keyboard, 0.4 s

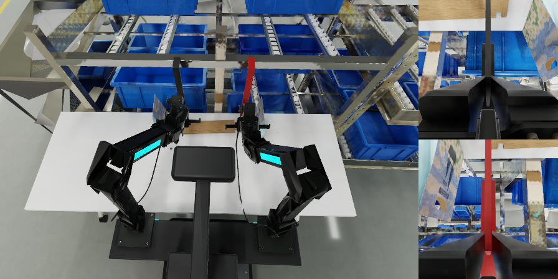R 140 821 535, 3 46 89, -100 0 3, 5. L -130 822 542, 2 66 75, -100 0 3, 5. Camera 1004, -1 89 46, 100 1 0

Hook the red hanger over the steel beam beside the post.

R> d1 f2 w27 x5 L> d2 f2 w28 j1 x5
